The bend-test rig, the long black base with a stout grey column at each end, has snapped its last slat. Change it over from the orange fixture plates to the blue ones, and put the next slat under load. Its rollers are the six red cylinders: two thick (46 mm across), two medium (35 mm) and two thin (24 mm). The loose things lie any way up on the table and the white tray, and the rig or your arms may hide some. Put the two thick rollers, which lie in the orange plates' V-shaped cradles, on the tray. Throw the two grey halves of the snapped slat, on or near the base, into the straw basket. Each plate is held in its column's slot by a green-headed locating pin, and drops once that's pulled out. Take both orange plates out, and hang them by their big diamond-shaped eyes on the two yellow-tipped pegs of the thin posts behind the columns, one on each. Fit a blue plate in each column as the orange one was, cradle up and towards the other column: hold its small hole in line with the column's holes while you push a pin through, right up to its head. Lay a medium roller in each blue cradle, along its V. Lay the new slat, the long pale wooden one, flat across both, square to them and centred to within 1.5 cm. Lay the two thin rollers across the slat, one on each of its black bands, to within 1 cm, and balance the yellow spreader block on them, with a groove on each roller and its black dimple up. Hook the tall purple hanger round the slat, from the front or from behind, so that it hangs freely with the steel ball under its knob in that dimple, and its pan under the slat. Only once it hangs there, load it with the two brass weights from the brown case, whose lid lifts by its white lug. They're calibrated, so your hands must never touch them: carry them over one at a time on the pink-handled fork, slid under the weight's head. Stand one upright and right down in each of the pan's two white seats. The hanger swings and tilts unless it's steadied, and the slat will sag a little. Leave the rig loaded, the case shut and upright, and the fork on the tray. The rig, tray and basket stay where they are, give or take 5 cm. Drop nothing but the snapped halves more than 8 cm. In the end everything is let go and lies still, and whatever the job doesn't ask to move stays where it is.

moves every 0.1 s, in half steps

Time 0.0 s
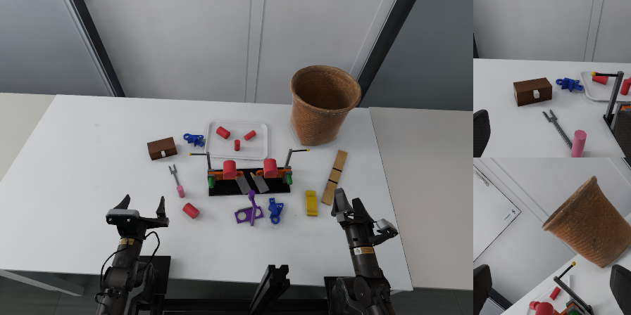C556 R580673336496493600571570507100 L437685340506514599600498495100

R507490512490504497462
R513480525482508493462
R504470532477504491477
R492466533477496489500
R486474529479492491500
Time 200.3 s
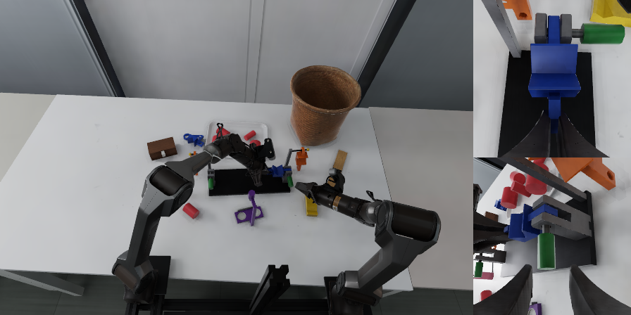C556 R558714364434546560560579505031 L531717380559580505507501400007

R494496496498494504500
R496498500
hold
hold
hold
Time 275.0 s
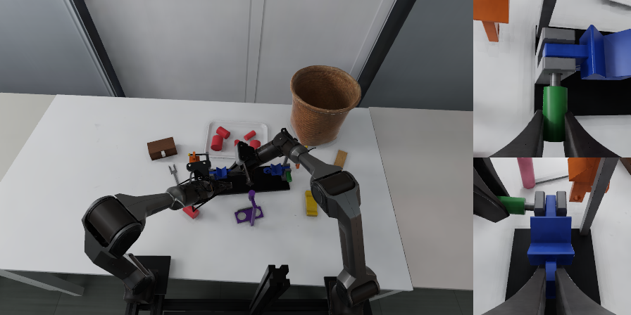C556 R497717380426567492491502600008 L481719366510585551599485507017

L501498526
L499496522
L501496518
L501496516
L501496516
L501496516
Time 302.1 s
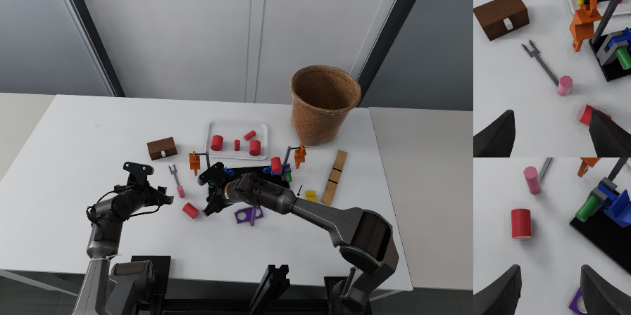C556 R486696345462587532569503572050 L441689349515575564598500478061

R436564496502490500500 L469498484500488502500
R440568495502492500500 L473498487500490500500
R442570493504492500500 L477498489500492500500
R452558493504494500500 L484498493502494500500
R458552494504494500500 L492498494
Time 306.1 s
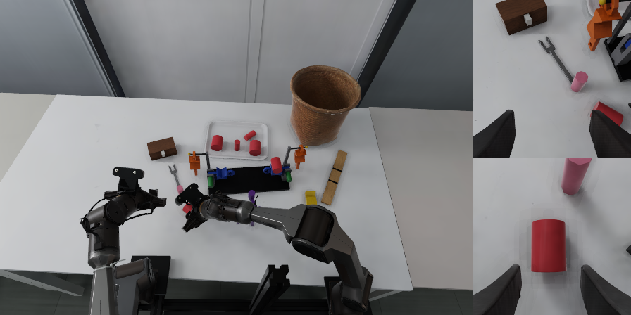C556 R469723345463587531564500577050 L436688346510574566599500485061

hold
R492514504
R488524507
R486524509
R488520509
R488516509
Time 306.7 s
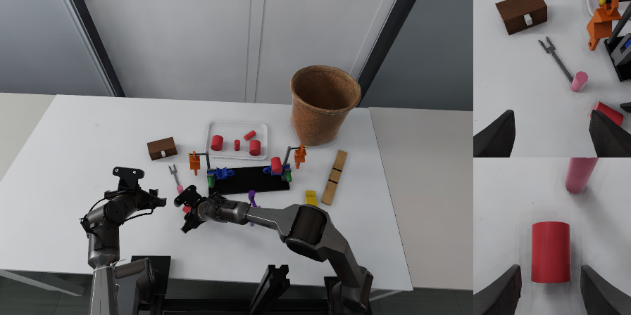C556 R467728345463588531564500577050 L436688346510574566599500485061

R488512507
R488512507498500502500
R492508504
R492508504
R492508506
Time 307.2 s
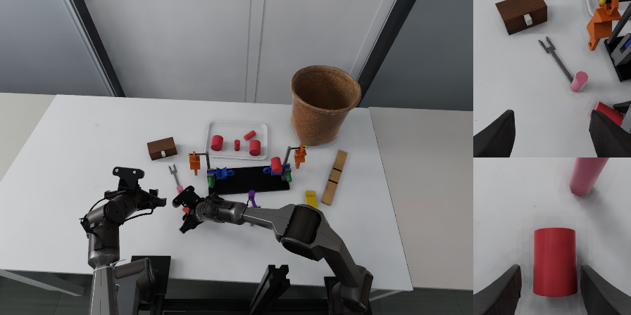C556 R465730346462588530564500577050 L436688346510574566599500485061

R494508506
R496504504
R498502504
R500498504500500502460
R500498504500500502460
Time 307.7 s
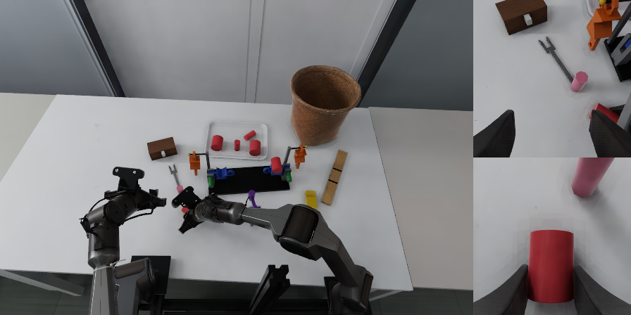C556 R464731346462587530563501577035 L436688346510574566599500485061

R500498504500500502464
R502500504500500500466
R504500502498500500466
R504500502498500500466
R504500504
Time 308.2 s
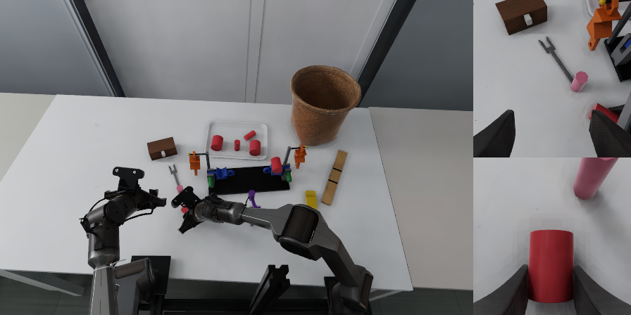C556 R464731346462587530563501578035 L436688346510574566599500485061

R504500504
R504500504
R504500504
R504500504
R504500504
R504500504
hold
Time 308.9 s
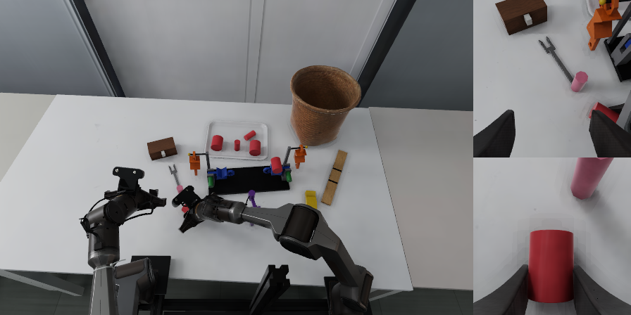C556 R464731347462587530563501577035 L436688346510574566599500485061

hold
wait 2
R502474500
R502450498
R519418513502512500490
R533392526502524502490
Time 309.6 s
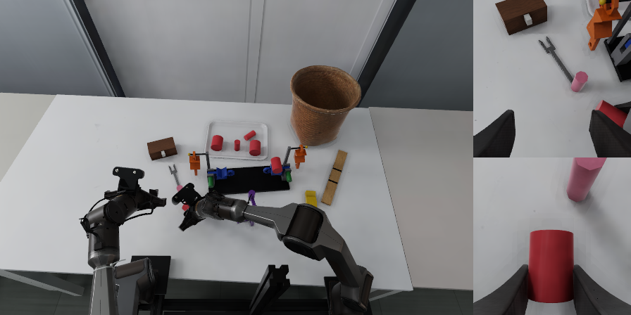C556 R466725347463588530565501576035 L436688346510574566599500485061

R548388543502538502490
R559396555502544502490
R566414562500548502490
R566430564500548500490
R564446567498548500490
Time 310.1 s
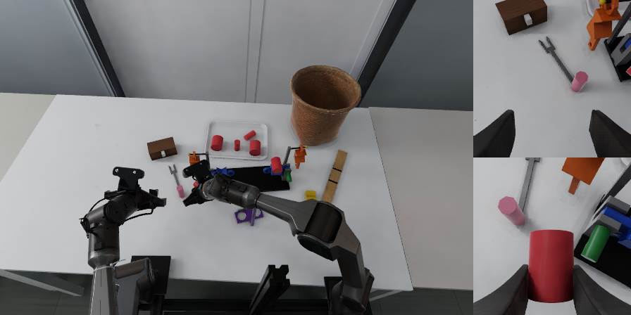C556 R476708358472587540585502553035 L436688346510574566599500485061

R562456565498548502490
R556468563500546502490
R547480557500542500490
R532488540500530500490
R528500533500526498490
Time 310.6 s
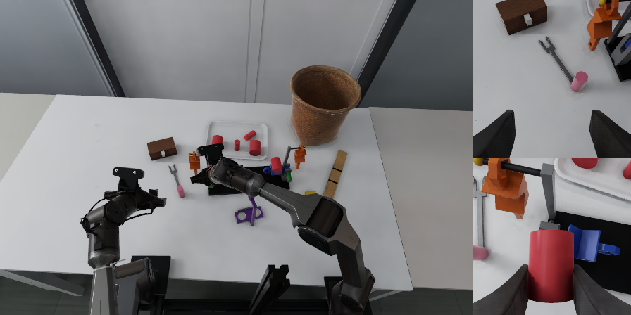C556 R485703369482587546596505528035 L436688346510574566599500485061

R526506529500522498490
R524506529500520496490
R517502521502514496490
R517502519502512496490
R515502517502512498490
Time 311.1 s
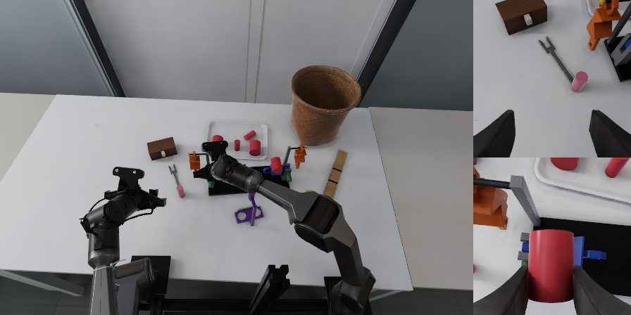C556 R487704373487587547598504519035 L436688346510574566599500485061

R515504519502514498490
R515504517502514498490
R515504517500512496490
R515504517500512496490
R513500513502510496490
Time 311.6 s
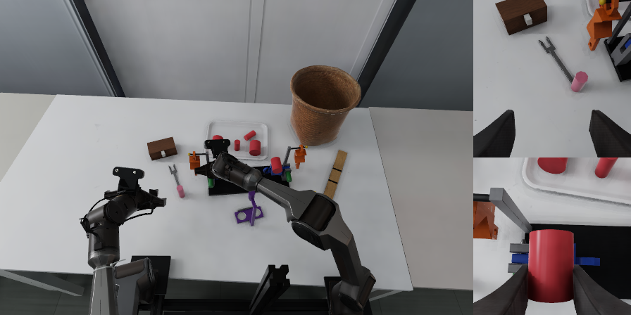C556 R489706376491587548599504512035 L436688346510574566599500485061

R511500509502506498490
R508498506
R508498506
R506498504
R506496504
R506498504
R506498504
R506496504
R506498504
R506498504
R506498504
R506498504
R506496504
R504498502
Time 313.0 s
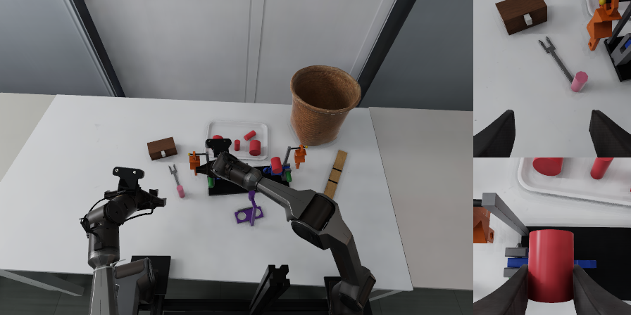C556 R490706377492587548599504510035 L436688346510574566599500485061

R504498502
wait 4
R502512500
R502522500
R502528498498500498490
R498530498
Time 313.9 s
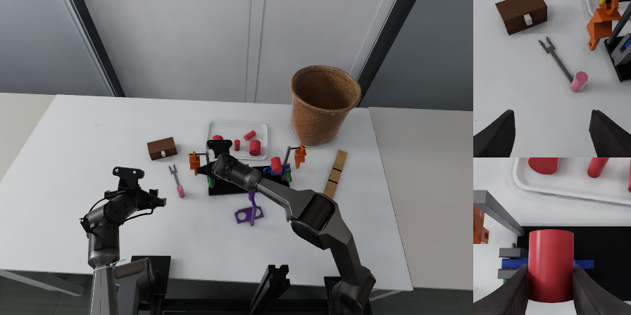C556 R490707377493587548600503509035 L436688346510574566599500485061

R498528498
R498528500
R498524500
R496524500
R496524500
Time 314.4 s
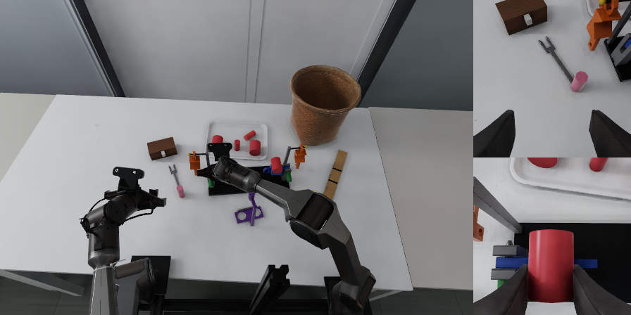C556 R490711377493587548600503509035 L436688346510574566599500485061

R498518500
R498514500
R498510498498498500514
R498510498498498498514
R498510500498498498512
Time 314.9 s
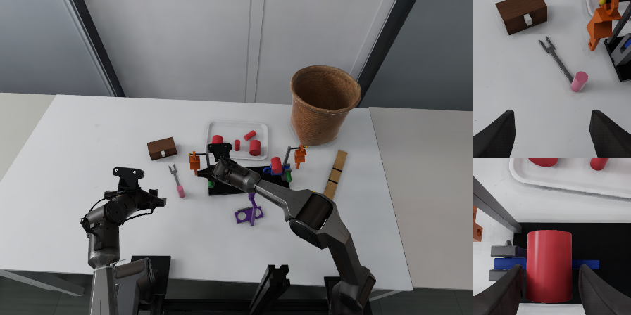C556 R490712377493587548600503509047 L436688346510574566599500485061

R498510498
R498508498
R498506498
R498506498
R498506498
R498506498
R498506498
R498504498
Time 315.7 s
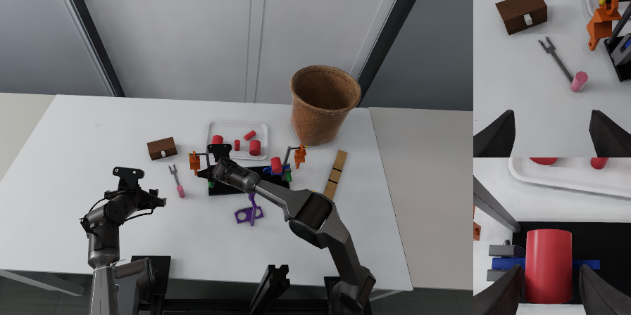C556 R491713377493588548599502510048 L436688346510574566599500485061

R498504498
hold
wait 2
R501478486
R502454472
R536432466498504502500
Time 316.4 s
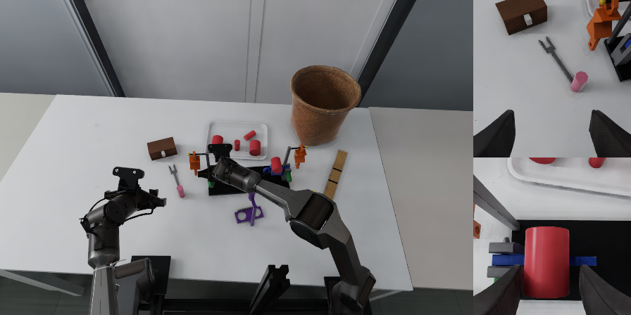C556 R491710375494588547600502509048 L436688346510574566599500485061

R568418466496506504500
R585434473496506504500
R593456485496508502500
R594474491496510500500
R564486492498506500500
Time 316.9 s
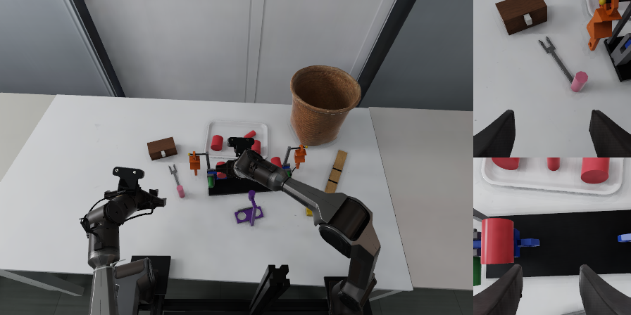C556 R508699372495589546600504504048 L436688346510574566599500485061

R562490495500506502500
R568490494500506504500
R582490493500508504500
R560492497500506504500
R558496497502506502500
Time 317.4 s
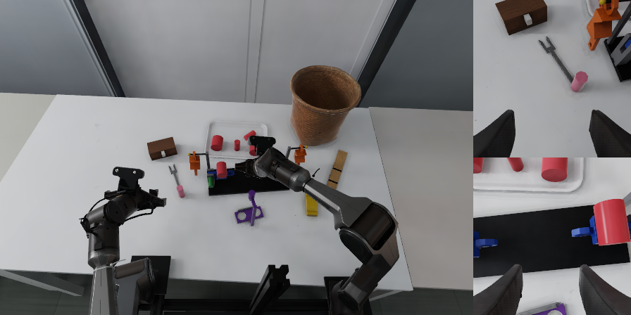C556 R522697371496589545600505498048 L436688346510574566599500485061

R566502496502508502500
R580506496502510502500
R560504497502506502500
R560508497502506502500
R564512498500508502500
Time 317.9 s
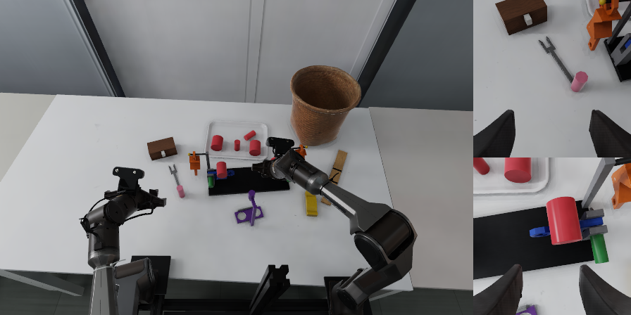C556 R536699371499589545600505492048 L436688346510574566599500485061

R578518498500510502500
R558514499502508502500
R556516499502508502500
R562520503502510502500
R574524504502512502500
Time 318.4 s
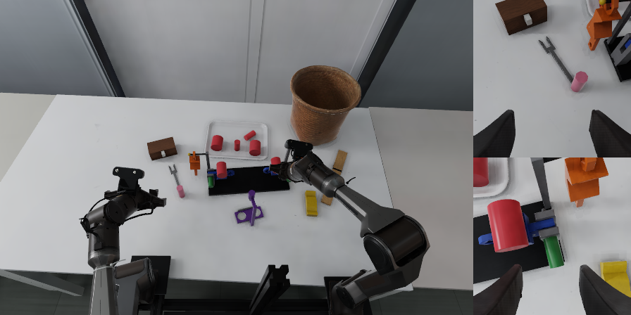C556 R551703371503589545598505483048 L436688346510574566599500485061

R556518501502508502500
R554518503500508502500
R560522505500510502500
R572528506500512502500
R554522503500508500500
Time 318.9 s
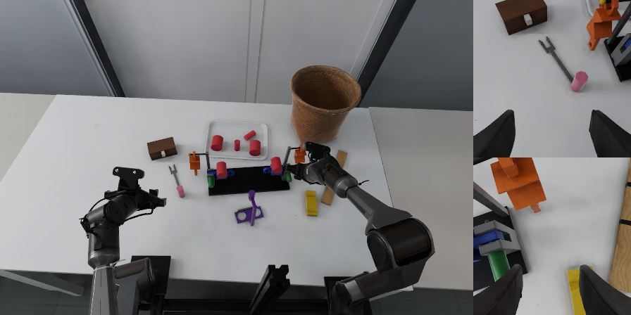C556 R565708372506590544597505475048 L436688346510574566599500485061

R554524507500508500500
R561528511498510500500
R573536514496512500500
R553532509496510500500
R553530511494510500500
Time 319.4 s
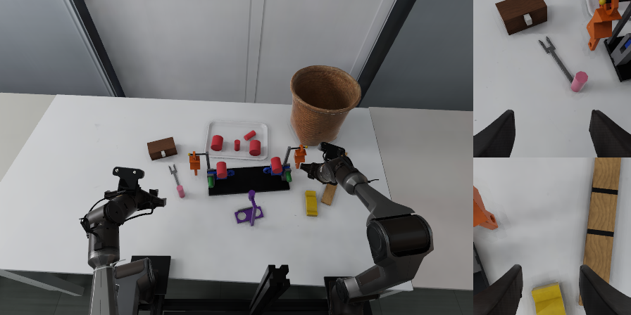C556 R578713374510590541595504468048 L436688346510574566599500485061

R561530517492512500500
R567530520492512500500
R566522526492512500500
R556516527494510500500
R547512525492510500500
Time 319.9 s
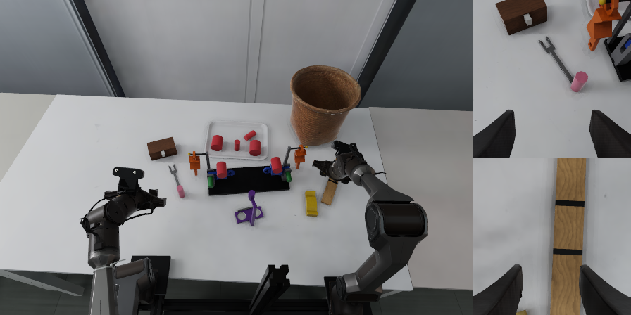C556 R591718379513593535591502459048 L436688346510574566599500485061

R531510514494506500500
R523512511494506500500
R519516511496504500500
R519516511496504500500
R517514509
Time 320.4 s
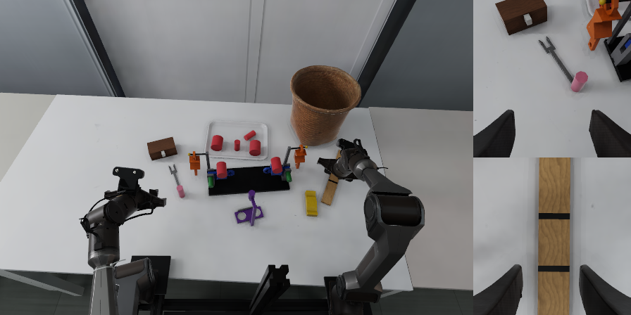C556 R596721381515594531590501456048 L436688346510574566599500485061

R511510509496502500500
R506510508
R504512508
R504516506
R504514506
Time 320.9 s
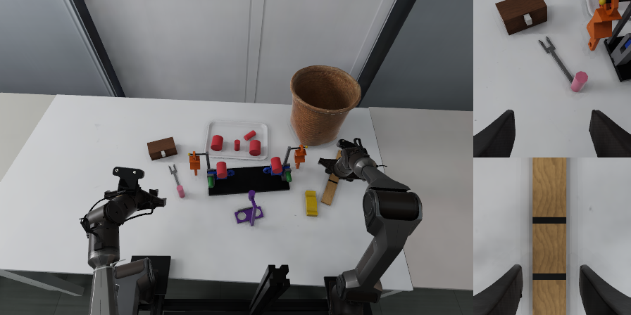C556 R598724382515595529590499456048 L436688346510574566599500485061

R502506506
R500500508
R498498508
R498498508
R498498508
R498498508
R498498508
R500498506
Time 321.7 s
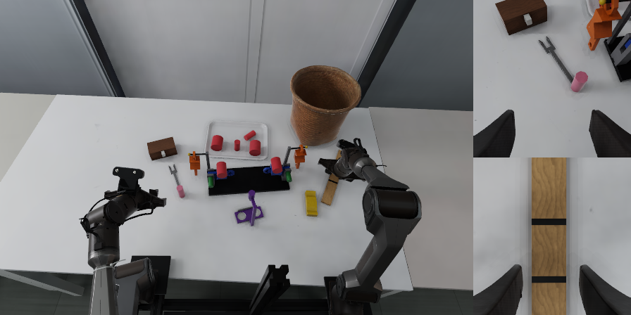C556 R598724383515594529590500456048 L436688346510574566599500485061

hold
hold
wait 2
R500516504
R502528508
R504530508
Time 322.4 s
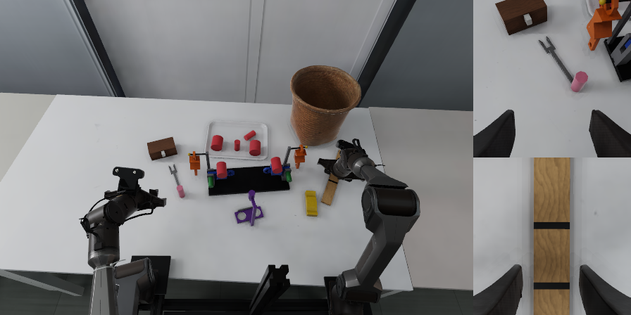C556 R598727384514594530590500456048 L436688346510574566599500485061

R504528506
R506524506
R506522504
R506520504
R504512502
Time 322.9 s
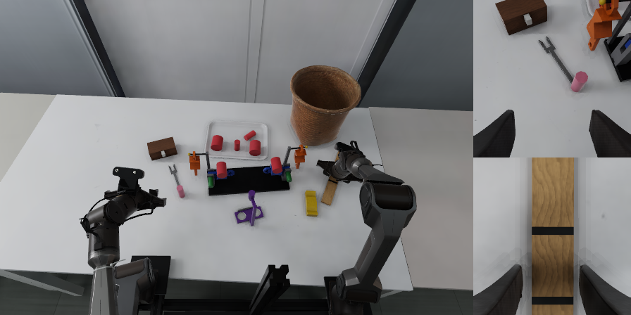C556 R598732385514594530590501456048 L436688346510574566599500485061

R504512502
R506512504
R506514504
R506508502
R504504502
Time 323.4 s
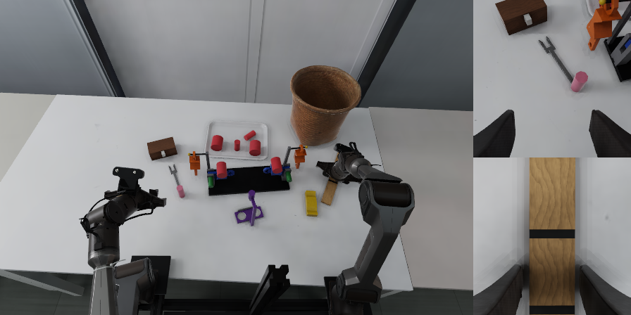C556 R599734386514595529590501456048 L436688346510574566599500485061

R504500502502500498460
R504500500502500498460
R502500500502500498465
R502500498500500498465
R502500496500500500465
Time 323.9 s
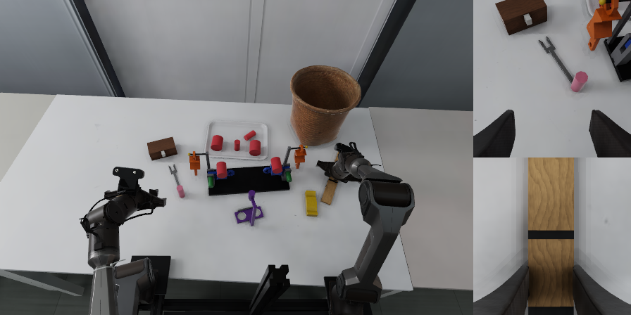C556 R599734386514594531590501455036 L436688346510574566599500485061

R502502496
hold
R500500496
R500502496
R500502496
R500502496
R500502496
R500502496
R500502496
R500502496
R500500496
R500500496
R500500496
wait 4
R500474496
R500448496
